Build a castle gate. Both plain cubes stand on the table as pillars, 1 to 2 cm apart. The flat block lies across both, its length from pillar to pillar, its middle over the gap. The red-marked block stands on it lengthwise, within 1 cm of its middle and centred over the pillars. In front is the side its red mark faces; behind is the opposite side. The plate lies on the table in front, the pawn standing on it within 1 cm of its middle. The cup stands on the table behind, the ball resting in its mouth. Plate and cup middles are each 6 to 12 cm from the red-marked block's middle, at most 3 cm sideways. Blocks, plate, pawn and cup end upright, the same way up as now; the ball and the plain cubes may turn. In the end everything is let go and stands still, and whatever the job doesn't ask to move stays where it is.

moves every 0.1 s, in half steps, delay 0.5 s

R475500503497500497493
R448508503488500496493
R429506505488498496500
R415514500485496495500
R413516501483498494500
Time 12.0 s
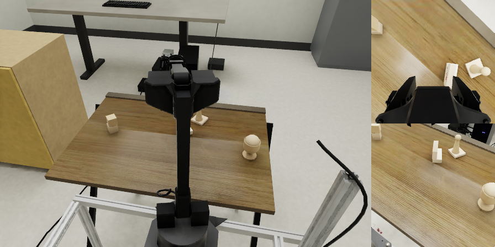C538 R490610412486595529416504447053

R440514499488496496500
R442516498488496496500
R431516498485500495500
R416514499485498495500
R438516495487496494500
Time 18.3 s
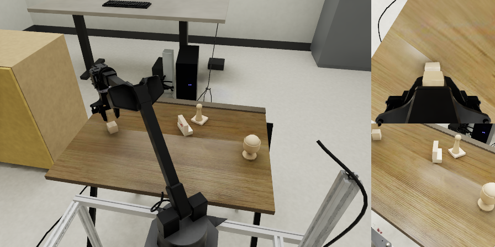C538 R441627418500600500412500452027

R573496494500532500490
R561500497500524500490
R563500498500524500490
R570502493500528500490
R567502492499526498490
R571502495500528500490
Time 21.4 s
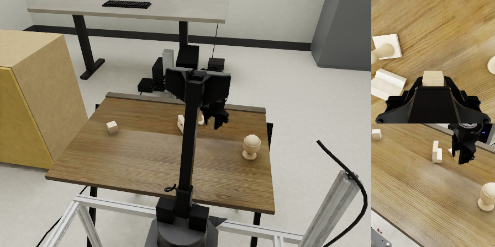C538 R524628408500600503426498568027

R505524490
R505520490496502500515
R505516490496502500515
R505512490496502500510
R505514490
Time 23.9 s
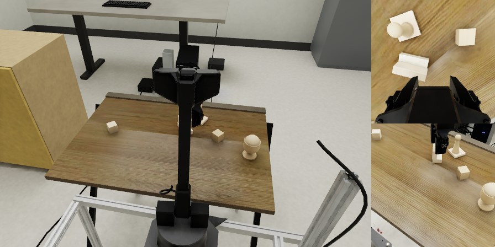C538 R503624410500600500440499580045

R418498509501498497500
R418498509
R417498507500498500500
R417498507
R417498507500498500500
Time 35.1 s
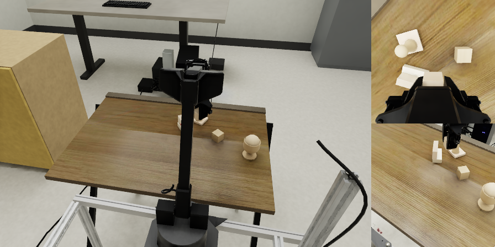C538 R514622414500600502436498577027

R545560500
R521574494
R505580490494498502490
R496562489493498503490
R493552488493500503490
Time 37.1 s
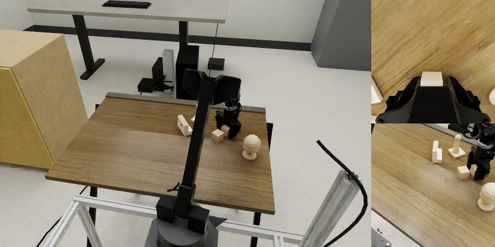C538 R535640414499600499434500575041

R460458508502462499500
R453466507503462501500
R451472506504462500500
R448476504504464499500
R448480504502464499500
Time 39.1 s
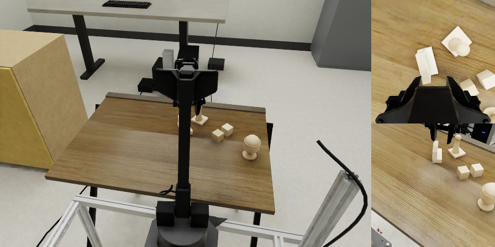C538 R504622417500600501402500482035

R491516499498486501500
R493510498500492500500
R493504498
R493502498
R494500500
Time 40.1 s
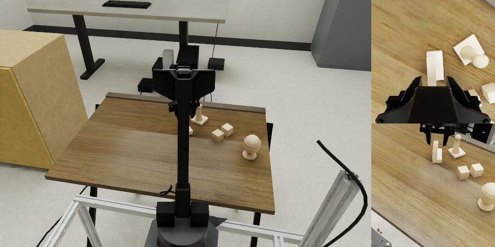C538 R501626417500600501405500467035

R498508501
R498520501
R499528498
R500532496496500500500
R500532496
R501530497
R501522497
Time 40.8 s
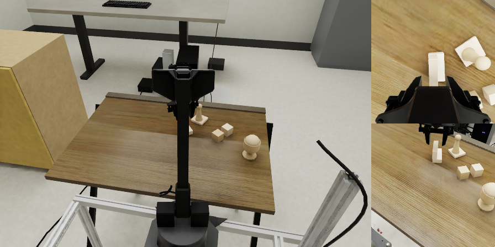C538 R500627417500600502406501467035

R499516498
R499508498500498500473
R499504498500500500473
R502502499500500500486
R502502499500500500492
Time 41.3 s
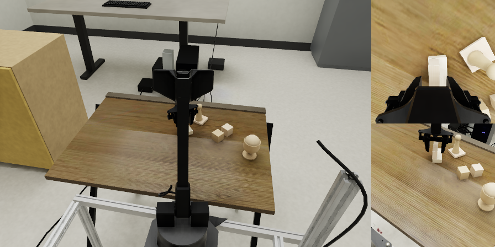C538 R500634417500600501406500466035

R502500499500500500492
R502502499498500501492
R501488502500500500490
R500472506504500499490
R501464508
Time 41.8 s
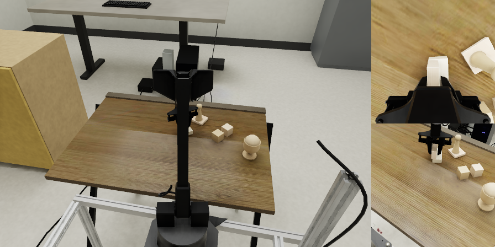C538 R500635417500600501406500466016

R500462504
R501468508
R502478510
R499484509
R500484506
R500486506
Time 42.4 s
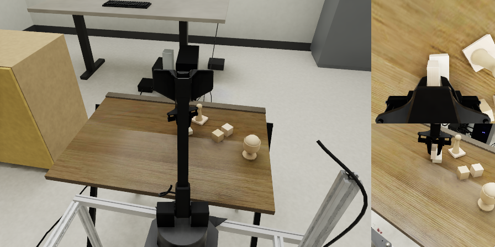C538 R500634416500600499406499466016

R498486507
R500490506
R501494502
R498496501
hold
hold
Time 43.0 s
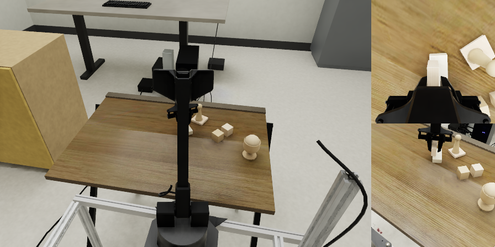C538 R500632417500600500406500466016

hold
R490504491500506500490
R482510481499512498490
R467510470497520499490
R457512459497526499490
R457516460497524499490
R461522463497522499490
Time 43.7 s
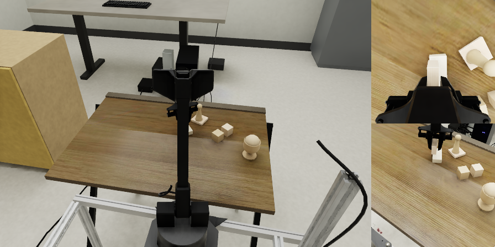C538 R499630417500600501406500467016

R477536472497516499490
R490544480495512498490
R498540488495508498490
R500536489
R503530490
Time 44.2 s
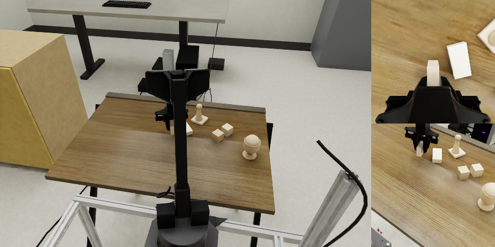C538 R490632410499600500401499488016

R503524490
R504518492497500499515
R503516490496500500515
R504514492496500500510
R504514492
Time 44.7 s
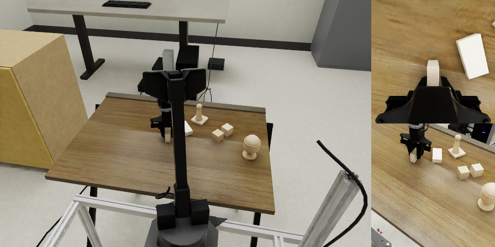C538 R487638408499600501400499496016

R503514490
R503514490
R502478499499500498500
R501442508504502499500
R513432517506494500519
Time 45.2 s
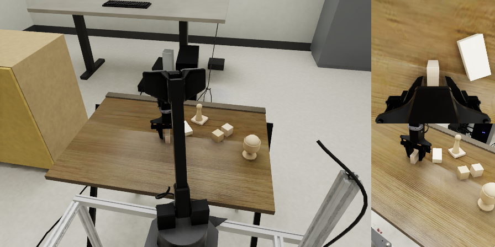C538 R487639408499600501400499496029

R524430523509486501519
R539460530505478502510
R549484535501474504500
R541496525501488502500
R534504517501492502500
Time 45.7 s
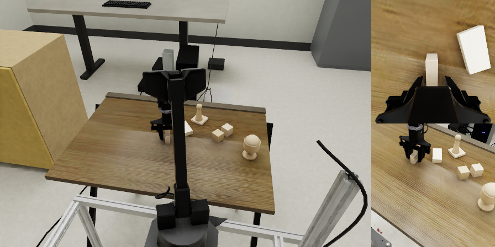C538 R488636407500600497400500495034

R530504519501486502500
R531504520501488502500
R530504517501492502500
R523502511498496501500
R516504509500496500500
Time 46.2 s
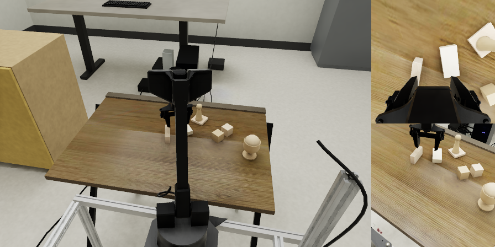C538 R495629412501600501403501474048

R510506509503494501500
R512510508503494501500
R512512508503494501500
R512512510
R507506506
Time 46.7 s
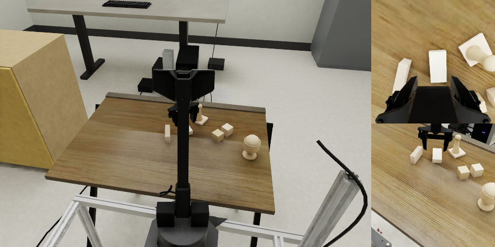C538 R500630415500600500407501464048

R506500504
R507496506
R505498507
R504498505
R504496505
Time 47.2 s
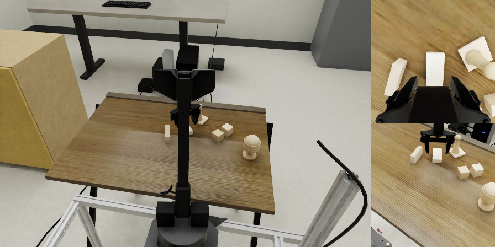C538 R502633416501600500409500459048

R504498505
R503498503
hold
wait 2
R500510496498498501500
R499520492
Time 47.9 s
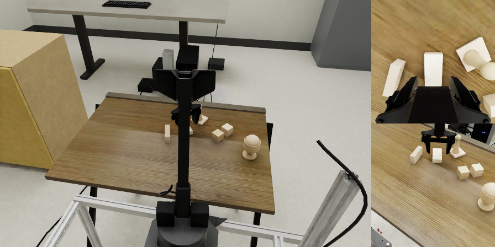C538 R502633417500600501409500459048

R498528490496500500500
R500528489
R498532488
R500530489
R500522489
R498516490
R500512489496500500471
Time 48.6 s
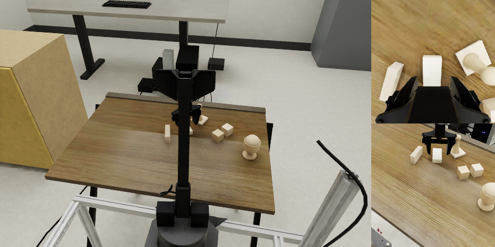C538 R503635418500600502409501458048

R501508491496500500471
R501508491496500500483
R499506492496500500490
R499506492497500499490
R501506491498500501490
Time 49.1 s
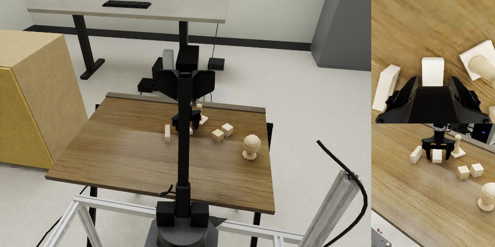C538 R502639417500600501409501458042

R499490498
R500474506502500499490
R502466506
R501460508
R499470509
R502478510508500499490
R500486506506500500490
R500486506
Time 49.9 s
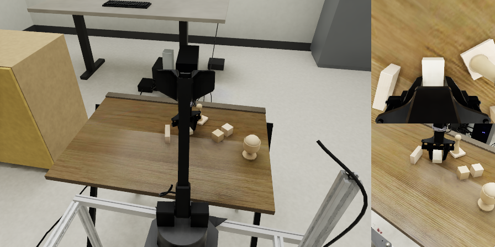C538 R502639416500600499409500458030

R502486506
R502486506
R501492504
R499494503
R501496502
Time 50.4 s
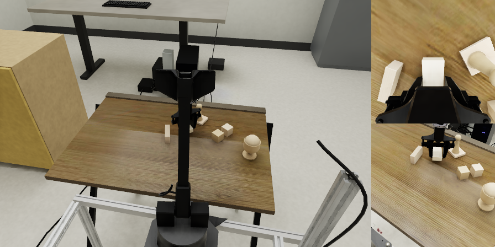C538 R502637416500600499409499458030

R501496502
hold
hold
hold
R500490500500508500490
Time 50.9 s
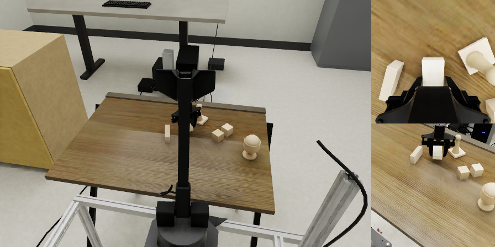C538 R503636416500600500409500458030

R498480501501516502490
R501466502500526500490
R505456502499530498490
R503450503501532497490
R503448501502534499490
R513452500502534499490
R525456497502534499490
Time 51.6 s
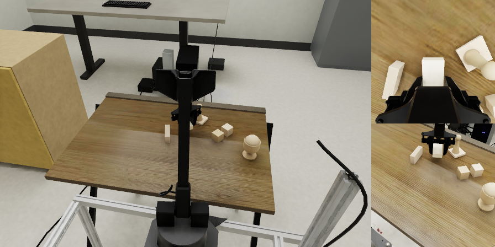C538 R502633416500600500406500465030

R537472490499534498490
R545484483497536499490
R551492481497538499490
R552498480497536499490
R552502480497536499490
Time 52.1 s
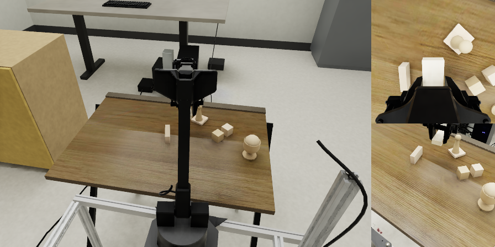C538 R503621416499600500400499495030

R549506477496536500490
R549510482497536499490
R551512487502538499490
R548528484499538498490
R541544483496536500490
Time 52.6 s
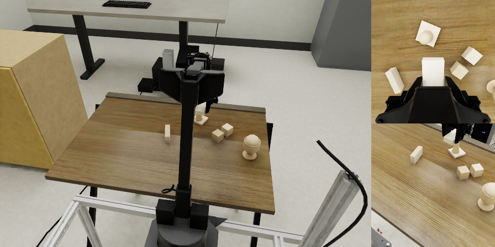C538 R514617414499600502404499526030

R526556484492534501490
R516562485492536501490
R506562487492528501490
R502556489494520500490
R499546492494510502490
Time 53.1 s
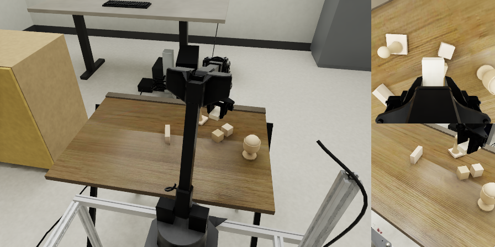C538 R526619411500600503417498556030

R498540490494502502490
R499532492
R497526493
R498518494496502501515
R497516493496502501515
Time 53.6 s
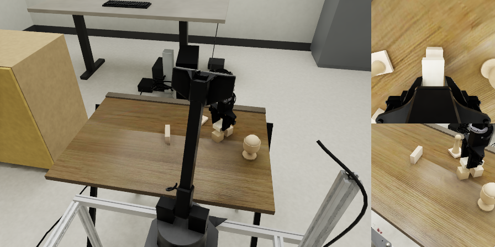C538 R529630410500600502433499575030

R497516493494502502510
R498512494
R500512494
R500512496
R500510494
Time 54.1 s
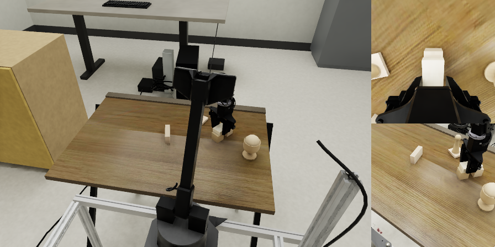C538 R529633409500600502434499575038

R500476500499500498500
R503442507504500499500
R489440511506486498491
R474442516509474496491
R452466509506468498495
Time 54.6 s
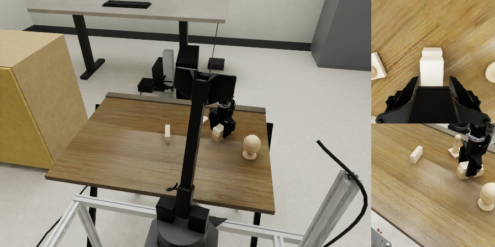C538 R529634409499600500434499575043

R434484506504462500500
R425490505503460501500
R424492503502460499500
R426492502504460499500
R424492503503460501500
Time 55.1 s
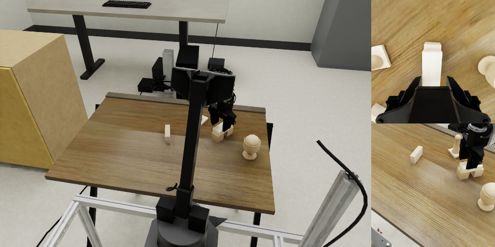C538 R527627408499600499429500571035

R424492503502460499500
R426494502502460499500
R424496503503460501500
R431496504503464501500
R451498506502474499500
